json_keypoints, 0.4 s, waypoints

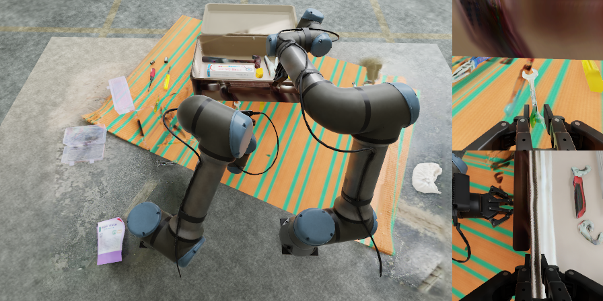R 650 -192 186, -18 34 -92, 98 -1 -19, 16. L 572 -39 16, 84 8 -53, 9 -100 -1, 24. Camera -173 -10 1034, 47 3 -88, 4 -100 -1
{"right": {"points": [671.6, -232.1, 296.7, 632.9, -191.5, 189.2, 667.8, -191.8, 182.4]}, "left": {"points": [470.9, -48.0, 79.8, 573.8, -60.5, 15.6, 569.9, -16.9, 15.8]}}

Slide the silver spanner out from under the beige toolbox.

{"right": {"points": [670.9, -231.5, 299.8, 641.6, -190.4, 190.5, 661.3, -190.6, 187.0]}, "left": {"points": [443.0, -49.5, 82.6, 544.9, -50.3, 18.5, 543.1, -30.3, 18.5]}}
